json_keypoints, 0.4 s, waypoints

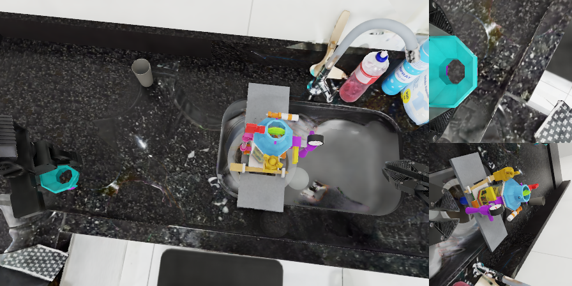R 359 -310 210, 42 71 -57, 86 -50 1, 10. L 284 446 99, -2 0 -100, -44 90 1, 90. Camera 160 48 884, 31 4 -95, 12 -99 0
{"right": {"points": [308.9, -395.4, 278.6, 345.9, -302.8, 210.3, 371.9, -317.8, 210.5]}, "left": {"points": [285.6, 446.4, 219.4, 259.5, 495.4, 99.7, 308.1, 397.0, 99.1]}}

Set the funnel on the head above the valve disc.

{"right": {"points": [308.9, -395.2, 278.7, 346.0, -302.6, 210.4, 371.8, -317.6, 210.6]}, "left": {"points": [328.3, 302.1, 288.2, 303.3, 342.6, 168.3, 346.5, 258.5, 168.2]}}
